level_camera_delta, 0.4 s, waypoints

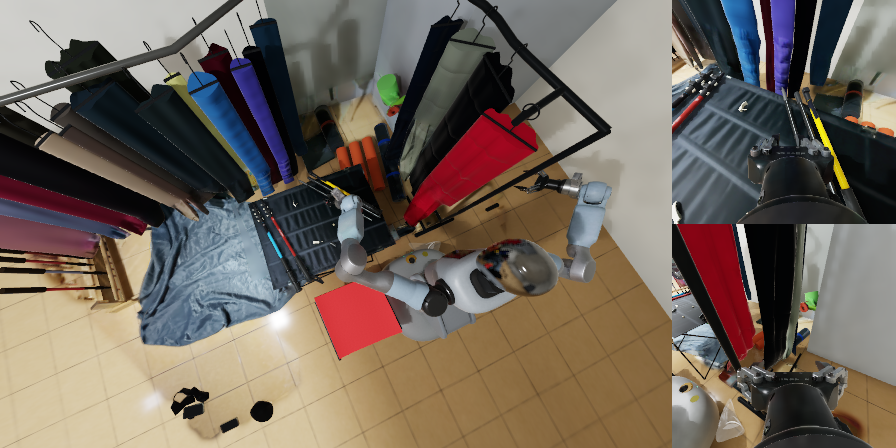R 958 1200 524, -65 59 48, 59 0 81, 104. L -65 1335 470, -46 78 41, 68 1 73, 34. Camera 1412, 0 97 23, 100 0 0

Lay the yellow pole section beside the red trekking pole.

L661516521504476503501
